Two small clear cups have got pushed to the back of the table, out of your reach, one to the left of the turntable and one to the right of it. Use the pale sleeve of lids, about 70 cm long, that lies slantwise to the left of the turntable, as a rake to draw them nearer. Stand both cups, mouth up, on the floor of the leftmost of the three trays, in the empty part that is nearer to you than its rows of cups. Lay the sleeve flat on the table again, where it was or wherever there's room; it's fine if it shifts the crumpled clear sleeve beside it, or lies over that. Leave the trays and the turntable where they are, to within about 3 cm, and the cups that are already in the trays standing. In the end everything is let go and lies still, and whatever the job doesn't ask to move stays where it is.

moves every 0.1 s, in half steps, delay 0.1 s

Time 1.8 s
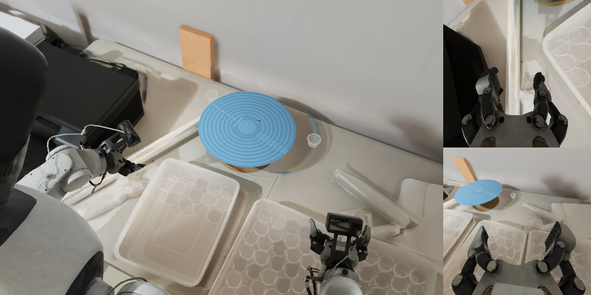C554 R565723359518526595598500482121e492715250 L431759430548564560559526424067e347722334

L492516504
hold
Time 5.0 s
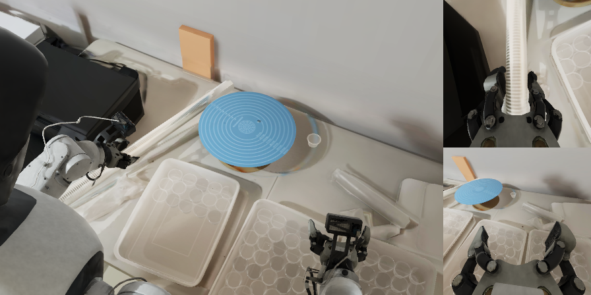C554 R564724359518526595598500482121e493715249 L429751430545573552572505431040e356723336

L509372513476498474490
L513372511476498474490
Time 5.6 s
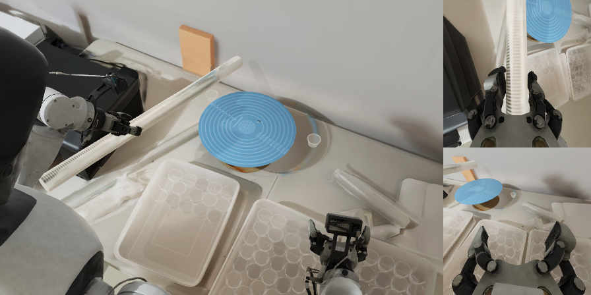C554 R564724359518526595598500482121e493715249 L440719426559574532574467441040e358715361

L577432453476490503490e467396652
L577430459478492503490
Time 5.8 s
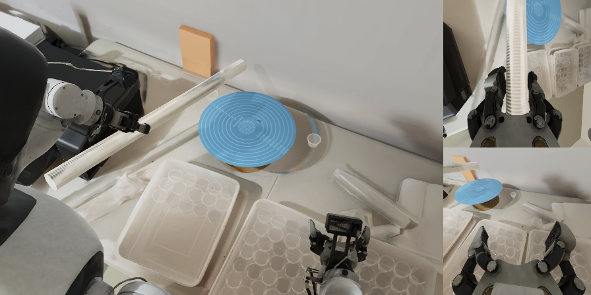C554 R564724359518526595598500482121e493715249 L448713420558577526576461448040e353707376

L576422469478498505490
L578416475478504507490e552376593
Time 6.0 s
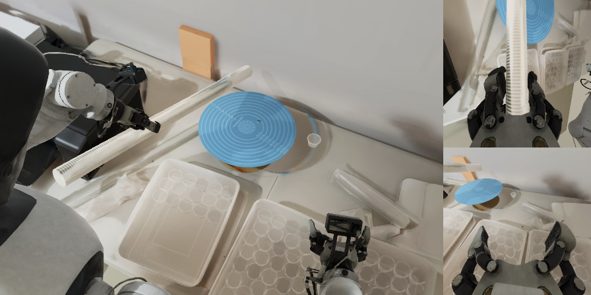C554 R564724359518526595598500482121e493715249 L456706415557580519577456453040e356696386

L572408496481512511490
L574406505483518511490
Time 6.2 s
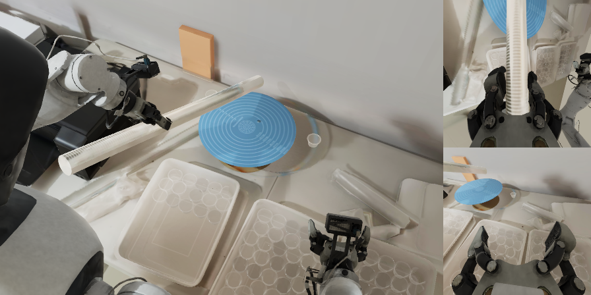C554 R564724359518526595598500482121e493715249 L463698413554583509577455454040e362683394

L582414503483516509490
L590426496484512507490
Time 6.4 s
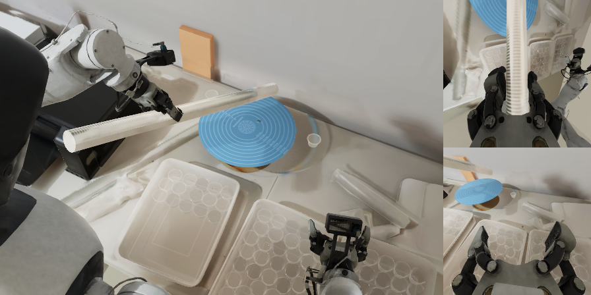C554 R564724359518526595598500482121e493715249 L471690413552585500575454452040e370671398

L599458480486502501490
L606482472488492495490
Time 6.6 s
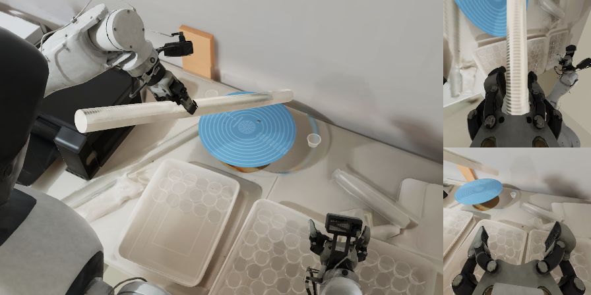C554 R564724359518526595598500482121e493715249 L481684412551586495575453453040e380665397

L607510458489488491490e572494468
L605516456491484487490e564506466
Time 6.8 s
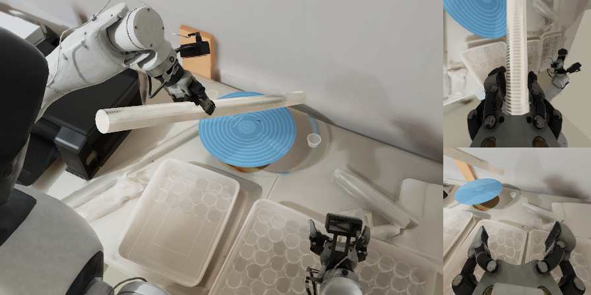C554 R564724359518526595598500482121e493715249 L492685408555584493575448459040e388663394

L601524456493482490490
L601526450491482487490
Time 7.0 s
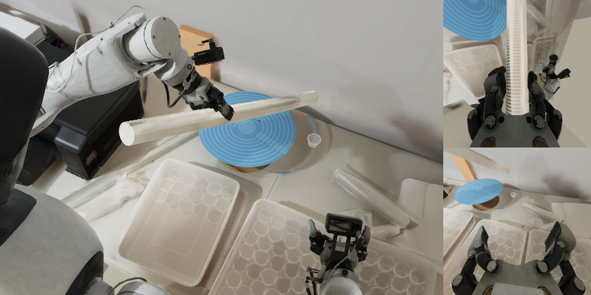C554 R564724359518526595598500482121e493715249 L502687404558581496576445465040e394664390

L603524448491482487490
L603526448489482487490
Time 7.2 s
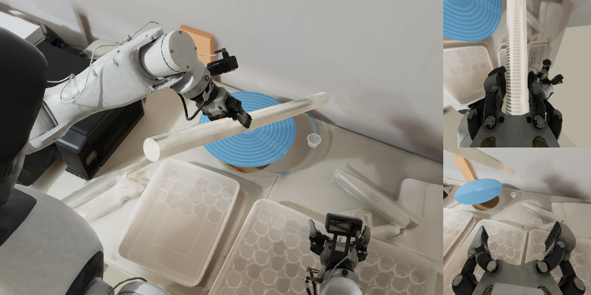C554 R564724359518526595598500482121e493715249 L512690401562579500575441471040e402667383

L600530442487482487490
L594536444491480489490
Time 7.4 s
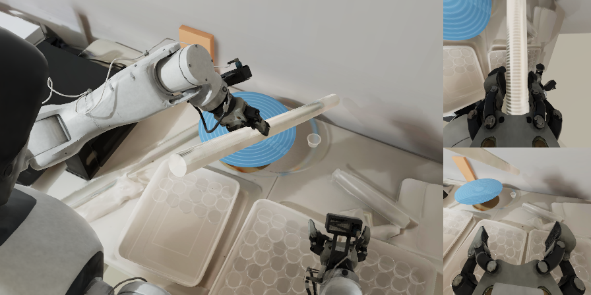C554 R564724359518526595598500482121e493715249 L523692396565576501574436478040e409669375

L566554444496480494490
L537572454510480499490
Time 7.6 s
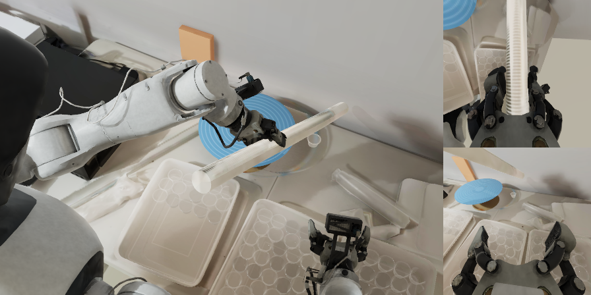C554 R564724359518526595598500482121e493715249 L531696389568573503572433485040e412669372

L505588458516482503490
L486592461518484505490
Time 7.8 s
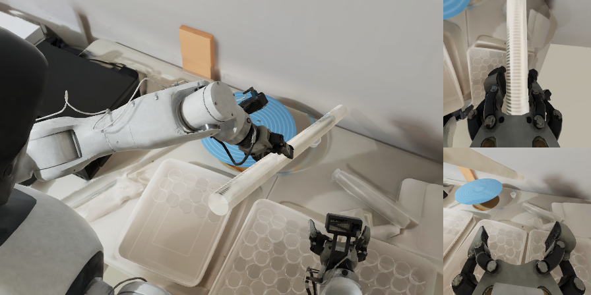C554 R564724359518526595598500482121e493715249 L532703386568573510573433488040e412670372

L480586463516488507490e486530503
L482568465512490505490
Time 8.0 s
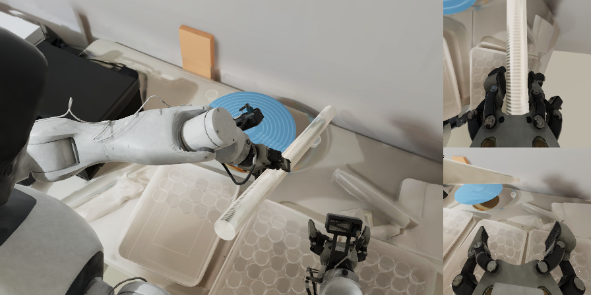C554 R564724359518526595598500482121e493715249 L530712382565574518576436489040e410673372

L493532482508496502490
L497514486
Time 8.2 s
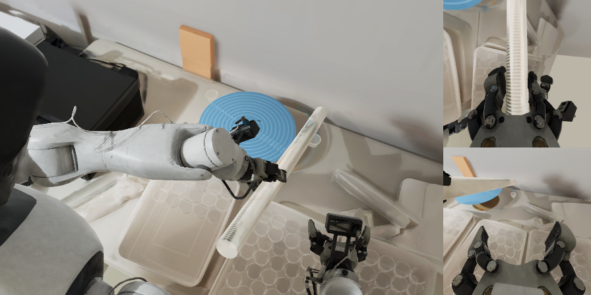C554 R564724359518526595598500482121e493715249 L529717380564574522577437488040e410675372

L502498496
hold
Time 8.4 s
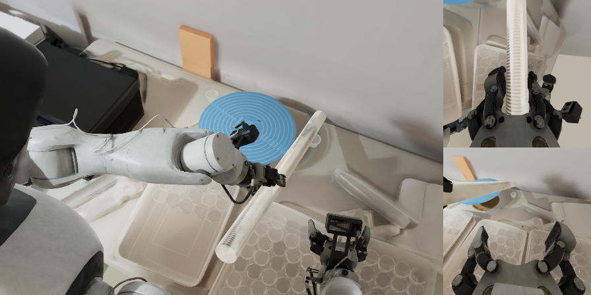C554 R564724359518526595598500482121e493715249 L529717380564574521577437488040e410675372

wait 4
L502516498498498498490
L502534498
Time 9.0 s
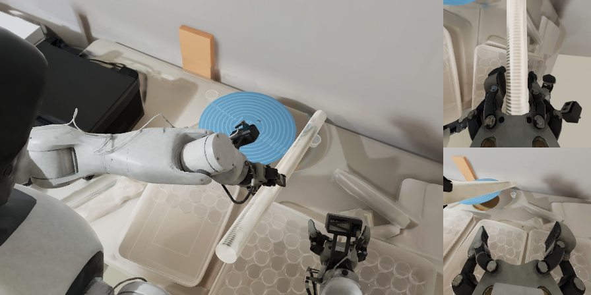C554 R564724359518526595598500482121e493715249 L530718380565573522576436488040e410676371

L500550494498498502490
L500552494e506500492
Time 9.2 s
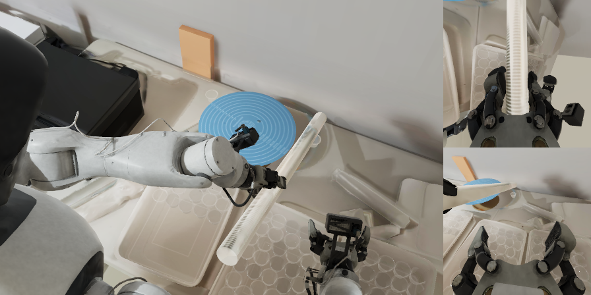C554 R564724359518526595598500482121e493715249 L530722380564573522576436489040e410677370

L486528467498502506490e496500506
L469504452497508510490
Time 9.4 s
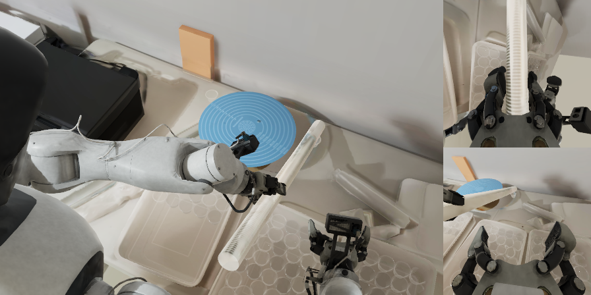C554 R564724359518526595598500482121e493715249 L528726377563575521578438490040e410677371

L475492450496510506490
L462490460494512506490
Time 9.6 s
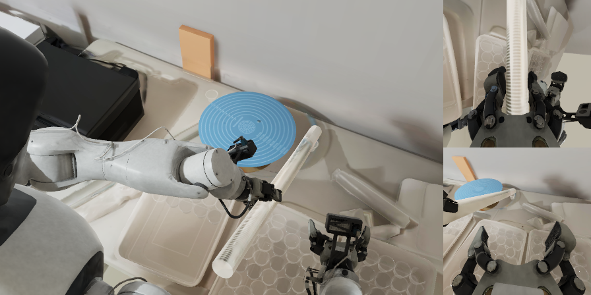C554 R564724359518526595598500482121e493715249 L526724372562577517579439488040e408677372

L446486465494516508490
L443482474498518508490
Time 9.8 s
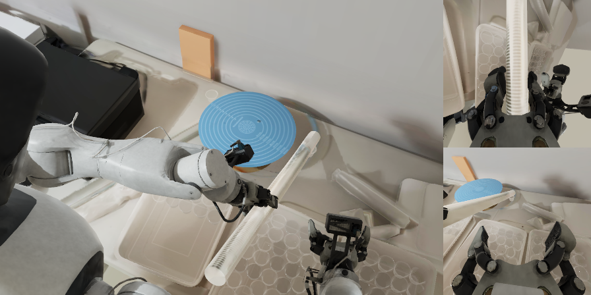C554 R564724359518526595598500482121e493715249 L521723367561579511579441486040e405675377

L441482488498522508490e460448560
L432484500498526508490e450442563
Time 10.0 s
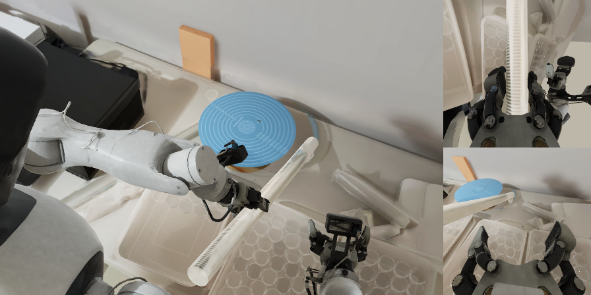C554 R564724359518526595598500482121e493715249 L514721365559581503580443480040e400669384

L435486510500522508490
L437488514500524506490
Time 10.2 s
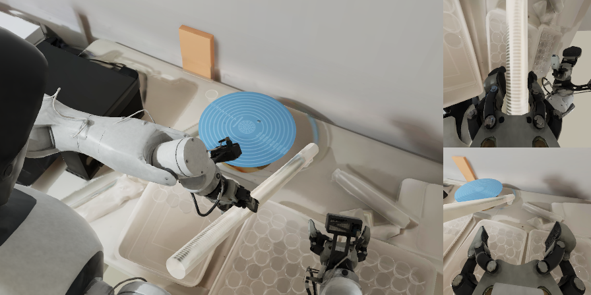C554 R564724359518526595598500482121e493715249 L509720366557582500579445475040e397666388

L431488514498528506490
L437490520500522506490e454430535
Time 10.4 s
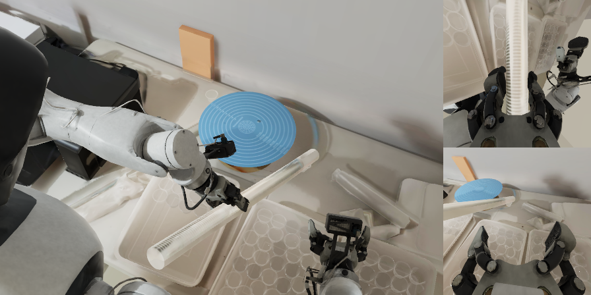C554 R564724359518526595598500482121e493715249 L501719367555583491577446467040e390659393

L440492524502522506490e458424527
L434496532502528506490
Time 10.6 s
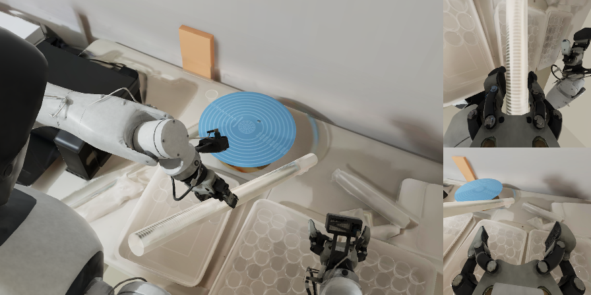C554 R564724359518526595598500482121e493715249 L497718367553584487575446462040e387654395

L446498537502520504490
L446496535502520504490
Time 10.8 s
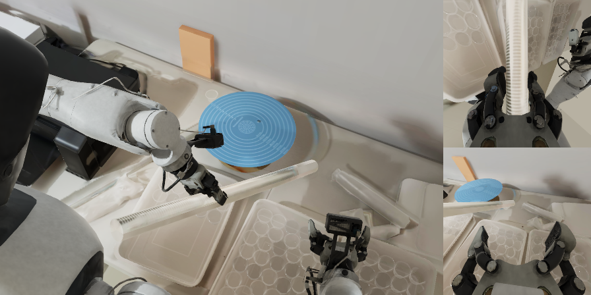C554 R564724359518526595598500482121e493715249 L491718372551585484573448456040e383649397

L438494528500528506490e461452510
L450496531502520504490e470460506
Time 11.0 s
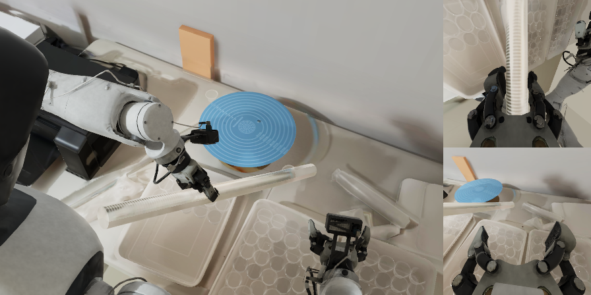C554 R564724359518526595598500482121e493715249 L485717373547585477569448449040e379645398

L477468521502508502490
L492438505
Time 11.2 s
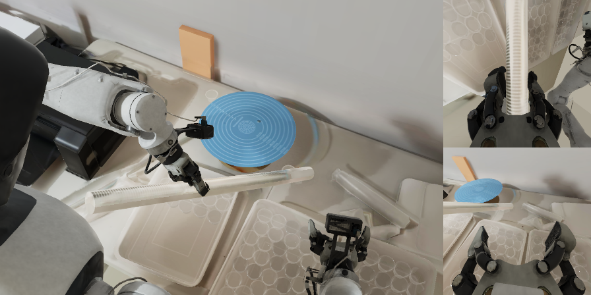C554 R564724359518526595598500482121e493715249 L481716375545586476568450446040e377641399

L502426504
L502432504
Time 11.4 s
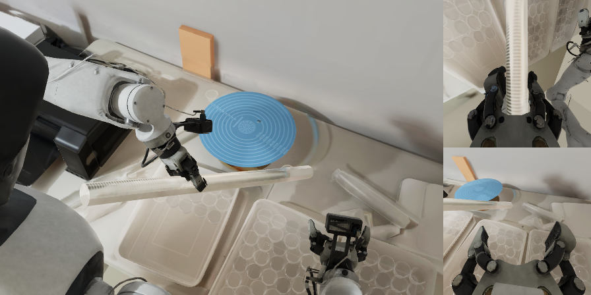C554 R564724359518526595598500482121e493715249 L482707376545586476567450446040e376637398

L500462500
L502484500
